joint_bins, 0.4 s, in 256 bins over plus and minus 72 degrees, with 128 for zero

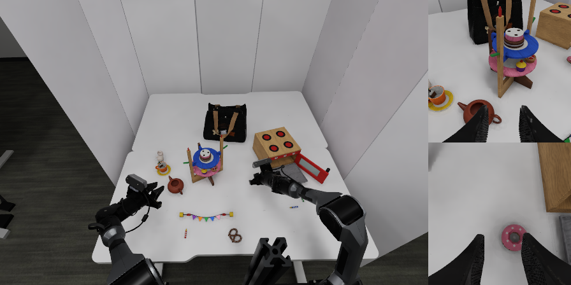R joints 23 110 -65 -64 11 67, 454 -121 107, 68 17 -71, 29 -95 5, 33. L joints 39 65 -38 -75 63 107, 303 305 255, 77 -46 -44, -51 -86 -1, 27. Camera -129 78 961, 68 1 -73, 0 -100 -2

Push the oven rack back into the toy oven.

91 119 154 162 86 71 83 128 128 128 128 128 128 68
